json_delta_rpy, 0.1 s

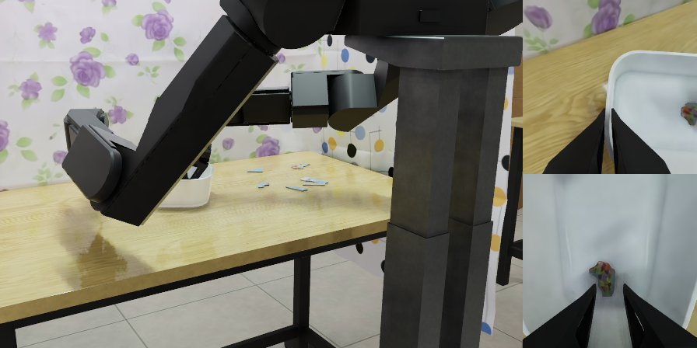R 489 133 38, 12 22 -97, 88 -47 0, 40. L 561 308 62, 56 -27 -78, -43 -90 0, 8. Camera -642 637 381, 82 -51 -25, -52 -85 0

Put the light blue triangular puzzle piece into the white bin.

{"right": {"position": {"x": 1.4, "y": -3.0, "z": 15.8}, "rotation": {"roll": 2.0, "pitch": -1.2, "yaw": -0.3}, "grip": 0.41}, "left": {"grip": 0.03}}
